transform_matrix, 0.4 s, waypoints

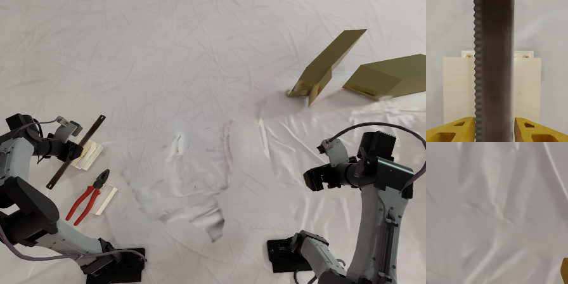R 215 -373 201, 31 9 -95, 25 -97 -1, 93. L 389 464 87, 33 -21 -92, -50 -87 2, 25. Camera 42 -28 886, 39 -2 -92, -6 -100 0
right matrix: 0.916 0.252 0.313 0.215 0.236 -0.968 0.091 -0.373 0.326 -0.010 -0.945 0.201; gripper: 0.093
left matrix: 0.803 -0.496 0.331 0.389 -0.452 -0.868 -0.206 0.464 0.389 0.015 -0.921 0.087; gripper: 0.025

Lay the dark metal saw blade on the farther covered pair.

right matrix: 0.914 0.251 0.318 0.215 0.234 -0.968 0.092 -0.373 0.331 -0.010 -0.944 0.201; gripper: 0.094
left matrix: 0.798 -0.501 0.335 0.390 -0.457 -0.866 -0.205 0.464 0.393 0.011 -0.920 0.092; gripper: 0.004
